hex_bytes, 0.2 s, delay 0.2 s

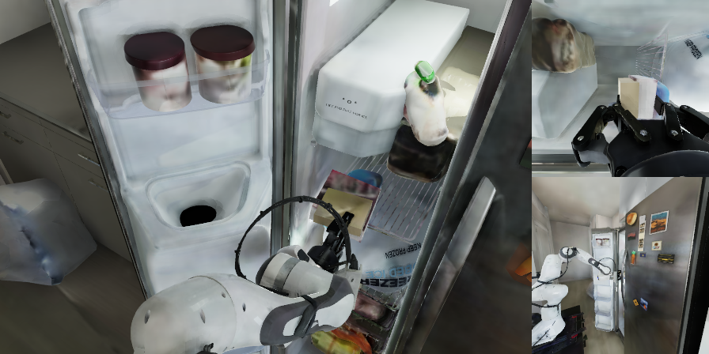R 194 815 706, 55 1 84, 1 100 -1, 62. Camera 905, 0 68 73, 100 0 0

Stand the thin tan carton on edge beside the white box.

8007FA805800800800BD0
